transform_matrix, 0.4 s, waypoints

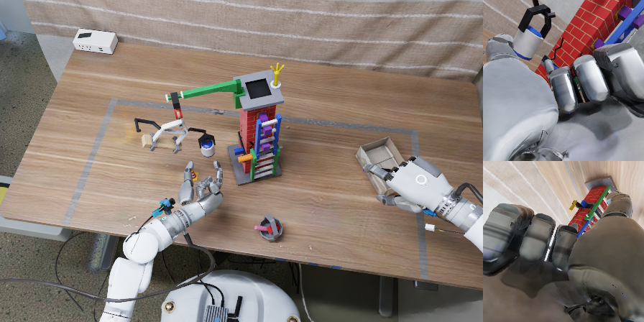R 463 -329 275, 47 26 -84, -65 -54 -53, 59, tips -56 -129 236, -53 -199 236, -20 -143 134, 1 -143 131, 21 -149 124. L 528 101 157, 94 15 31, 18 -98 -8, 53, tips -71 134 220, -70 199 221, -32 149 122, -11 151 120, 9 156 112. Camera 32 -62 1116, 47 6 -88, 12 -99 0
right matrix: 0.592 -0.655 0.469 0.463 -0.801 -0.539 0.259 -0.329 0.084 -0.529 -0.844 0.275; gripper: 0.059; thumb: -0.056 -0.129 0.236; index: -0.053 -0.199 0.236; middle: -0.020 -0.143 0.134; ring: 0.001 -0.143 0.131; little: 0.021 -0.149 0.124
left matrix: -0.293 0.180 0.939 0.528 -0.130 -0.980 0.147 0.101 0.947 -0.079 0.311 0.157; gripper: 0.053; thumb: -0.071 0.134 0.220; index: -0.070 0.199 0.221; middle: -0.032 0.149 0.122; ring: -0.011 0.151 0.120; little: 0.009 0.156 0.112

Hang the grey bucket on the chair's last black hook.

right matrix: 0.592 -0.655 0.470 0.463 -0.801 -0.540 0.258 -0.329 0.085 -0.529 -0.844 0.275; gripper: 0.062; middle: -0.020 -0.142 0.135
left matrix: -0.414 0.333 0.847 0.500 -0.501 -0.860 0.094 0.079 0.760 -0.386 0.523 0.157; gripper: 0.051; index: -0.070 0.198 0.221
